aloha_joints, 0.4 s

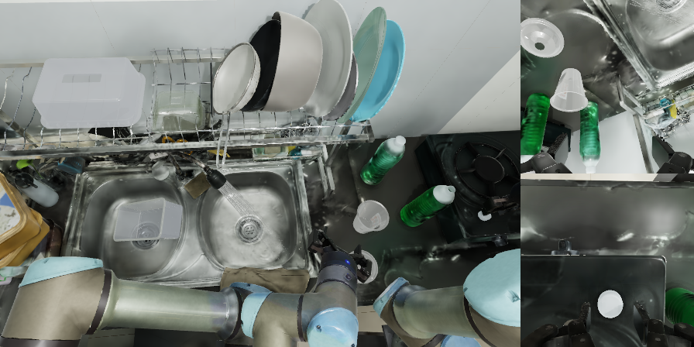R joints 36 -94 117 -114 -90 -54, 359 -523 182, 0 0 -100, 0 100 0, 48. L joints -8 -145 144 -112 -46 -52, 285 -5 292, 65 -37 -66, 56 82 10, 87. Camera 111 240 1030, 44 -8 -89, -8 -100 4
[-0.146, -2.532, 2.517, -1.956, -0.804, -0.902, 1.00, 0.620, -1.637, 2.046, -1.991, -1.576, -0.938, 0.55]

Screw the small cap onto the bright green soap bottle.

[-0.146, -2.532, 2.517, -1.956, -0.804, -0.902, 1.00, 0.622, -1.605, 2.096, -2.078, -1.580, -0.935, 0.49]
